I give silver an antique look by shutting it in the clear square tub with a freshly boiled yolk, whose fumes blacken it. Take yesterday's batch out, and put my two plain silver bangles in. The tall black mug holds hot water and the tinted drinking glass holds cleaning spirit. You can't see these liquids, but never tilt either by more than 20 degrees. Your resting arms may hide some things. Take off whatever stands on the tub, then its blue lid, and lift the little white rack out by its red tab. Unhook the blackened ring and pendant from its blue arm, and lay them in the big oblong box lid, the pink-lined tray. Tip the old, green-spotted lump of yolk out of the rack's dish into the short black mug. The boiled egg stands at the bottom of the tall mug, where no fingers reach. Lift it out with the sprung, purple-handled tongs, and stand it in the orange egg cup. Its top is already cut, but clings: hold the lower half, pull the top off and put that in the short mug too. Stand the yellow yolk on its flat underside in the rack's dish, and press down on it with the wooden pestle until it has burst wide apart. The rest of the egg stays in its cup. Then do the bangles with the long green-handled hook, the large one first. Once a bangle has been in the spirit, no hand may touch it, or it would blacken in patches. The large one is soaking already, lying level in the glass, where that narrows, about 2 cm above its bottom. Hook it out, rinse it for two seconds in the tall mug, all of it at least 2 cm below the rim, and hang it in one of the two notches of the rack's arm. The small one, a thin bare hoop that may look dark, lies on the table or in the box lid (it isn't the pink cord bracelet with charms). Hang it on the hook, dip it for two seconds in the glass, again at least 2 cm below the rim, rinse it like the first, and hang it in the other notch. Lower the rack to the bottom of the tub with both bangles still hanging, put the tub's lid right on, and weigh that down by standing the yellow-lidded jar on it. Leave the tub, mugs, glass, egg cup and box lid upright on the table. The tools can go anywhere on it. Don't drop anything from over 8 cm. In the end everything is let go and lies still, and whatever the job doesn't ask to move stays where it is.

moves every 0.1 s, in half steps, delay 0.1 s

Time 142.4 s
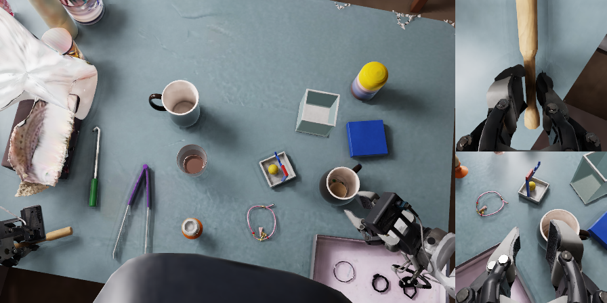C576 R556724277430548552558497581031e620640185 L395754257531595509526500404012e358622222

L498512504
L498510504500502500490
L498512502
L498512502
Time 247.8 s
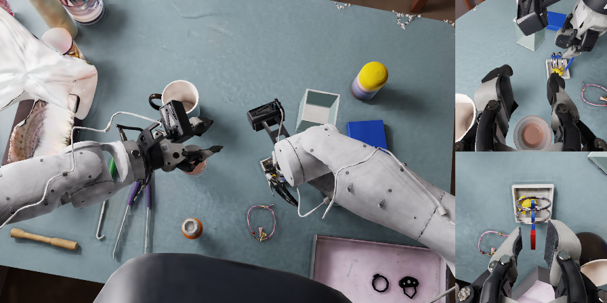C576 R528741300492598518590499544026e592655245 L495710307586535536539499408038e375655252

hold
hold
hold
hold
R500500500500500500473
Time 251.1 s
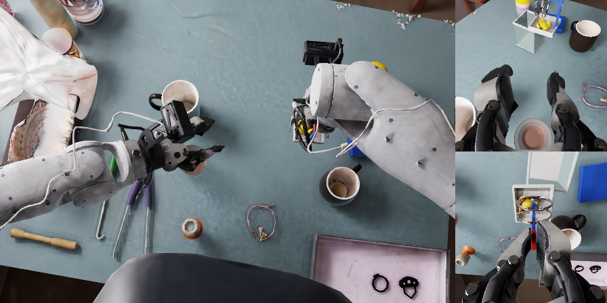C576 R543715318501598519600500497005e592641248 L495710307586535536539499408038e375655252

R521498524500512500495
R514496521500510500495
R507498511
R505496510500504500495e496482504
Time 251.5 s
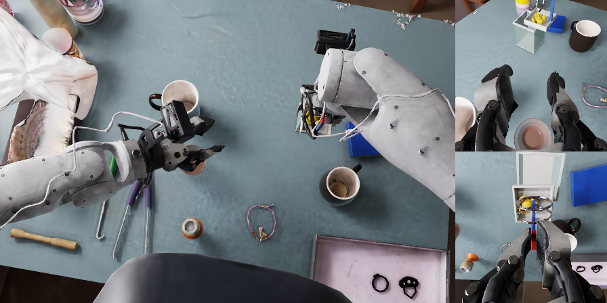C576 R546715322502598519600499491005e591640249 L495710307586535536539499408038e375655252

R507496509500504500495e496480504
R514494515502504498495
R511498513502506500495
R507498509
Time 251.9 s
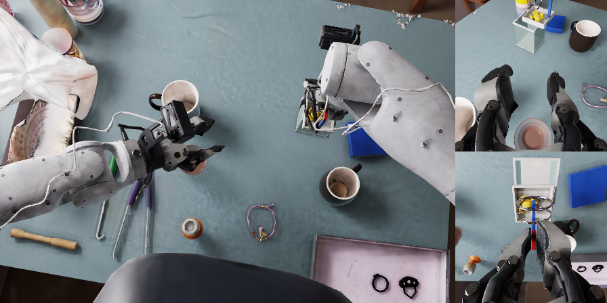C576 R547714323503598519599500488005e591639250 L495710307586535536539499408038e375655252

R505498506
R503498506500502500495
R500498504
Re496488504
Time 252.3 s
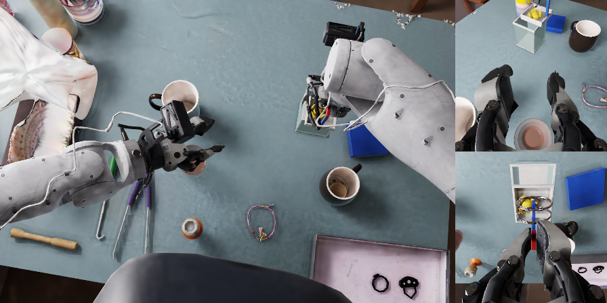C576 R548714325503598520599500486005e590638250 L495710307586535536539499408038e375655252

Re498490502
hold
hold
hold
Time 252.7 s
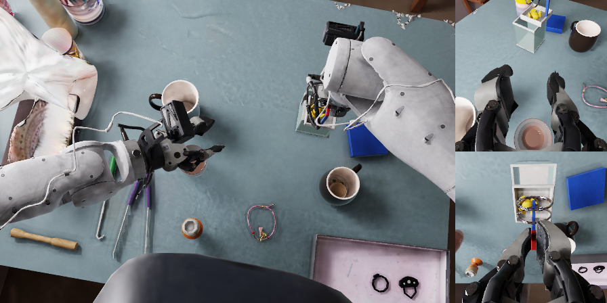C576 R548714325503598520599500486005e590638251 L495710307586535536539499408038e375655252

hold
R504504516
R505510532500500498495
R505516530
R502520518500500496495
R503522506
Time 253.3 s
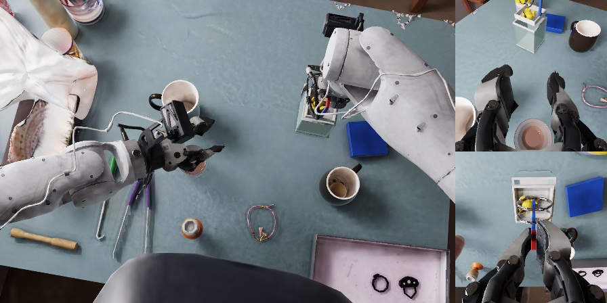C576 R549716330504598520599499486005e586638253 L495710307586535536539499408038e375655252

R500522500
R502524498
R500528500
R500542500
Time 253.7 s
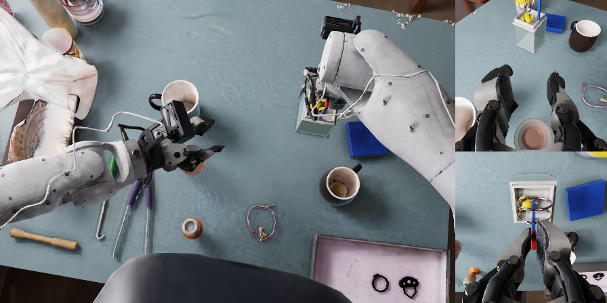C576 R549720330505598520599498486005e585641253 L495710307586535536539499408038e375655252

R500552498
R500556496
R500550498
R498536498
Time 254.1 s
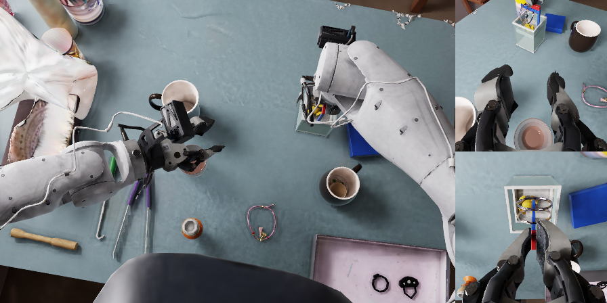C576 R549730330505598520599498487005e584646253 L495710307586535536539499408038e375655252

R498528500
R498526500
R500526500
R500520498
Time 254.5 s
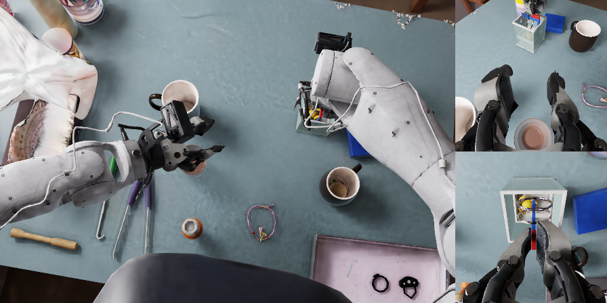C576 R549735330505598520599498486005e582648254 L495710307586535536539499408038e375655252

R498512500
R498512500
R498512500
R500516500
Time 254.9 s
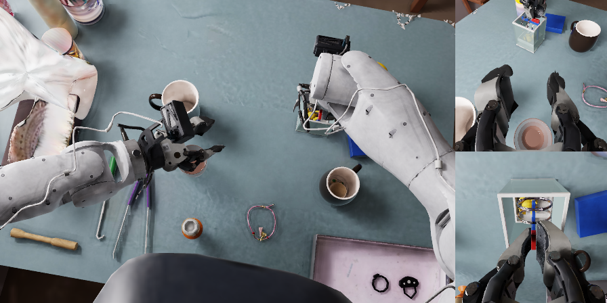C576 R549738330505598520599498486005e582650254 L495710307586535536539499408038e375655252

R498516500
R498510500
R498504500
hold
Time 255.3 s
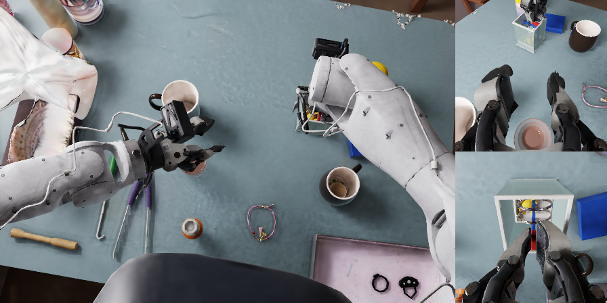C576 R549740330505598520599498486005e581651254 L495710307586535536539499408038e375655252

hold
hold
R500500500500500502515
R500500500500500502515
R502500500500500500512
